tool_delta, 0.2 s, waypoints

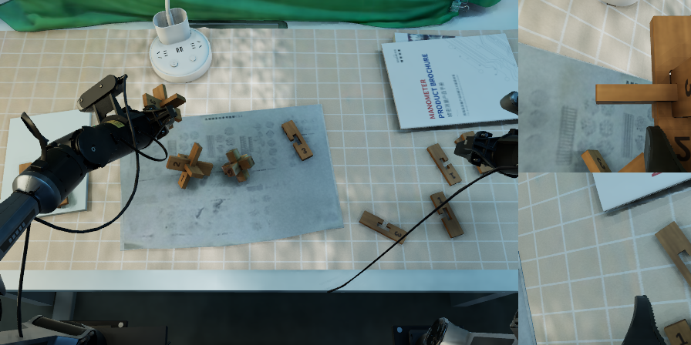R 369 722 338, -26 85 46, 92 36 -14, 45. L -176 712 395, 32 72 62, 83 -53 19, 24. Camera 855, 0 92 38, 100 0 0

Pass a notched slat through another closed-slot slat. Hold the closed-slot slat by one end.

R493539510495498471499 L509478500503487458476
